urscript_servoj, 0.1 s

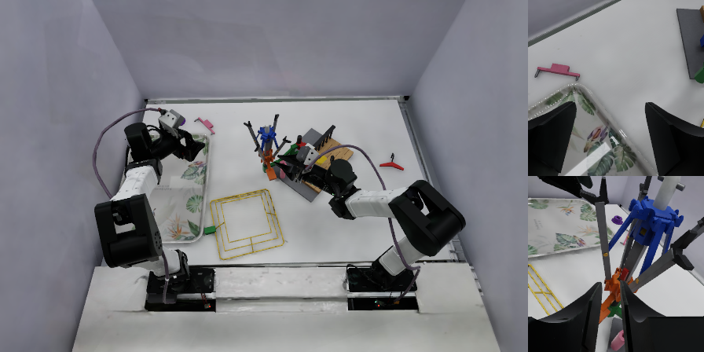R joints 36 91 32 65 -25 -15, 317 3 203, 49 87 8, 82 -49 29, 19. L joints 14 84 49 14 51 16, 412 280 193, 76 -61 -23, -62 -79 3, 74. Camera -173 54 959, 50 0 -87, -1 -100 0
servoj([0.6252, 1.5836, 0.5533, 1.1348, -0.4298, -0.2604]) # right
rq_move(196) # right
servoj([0.2425, 1.4657, 0.8475, 0.2518, 0.8822, 0.2724]) # left
rq_move(29) # left

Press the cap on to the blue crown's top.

servoj([0.6989, 1.5845, 0.5540, 1.0453, -0.2682, -0.1753]) # right
rq_move(174) # right
servoj([0.2543, 1.6036, 0.9768, 0.2830, 0.7970, 0.2495]) # left
rq_move(31) # left
